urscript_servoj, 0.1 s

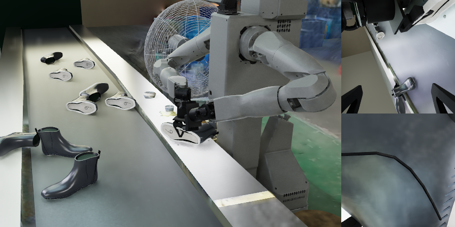R joints -46 -45 86 129 42 -35 89, 287 -56 83, 0 -1 -100, 67 74 -1, 58. L joints 49 81 -85 -133 -45 -16 1, 347 101 229, 23 -88 -41, 2 43 -90, 84. Camera 961 1642 854, -32 -88 -34, -94 34 0
servoj([-0.7948, -0.7801, 1.5025, 2.2436, 0.7283, -0.6185, 1.5518]) # right
rq_move(92) # right
servoj([0.8498, 1.4129, -1.4861, -2.3282, -0.7830, -0.2836, 0.0105]) # left
rq_move(17) # left

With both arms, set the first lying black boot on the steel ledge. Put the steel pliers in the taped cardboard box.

servoj([-0.8287, -0.7792, 1.5411, 2.2276, 0.7000, -0.6251, 1.5254]) # right
rq_move(204) # right
rq_move(15) # left
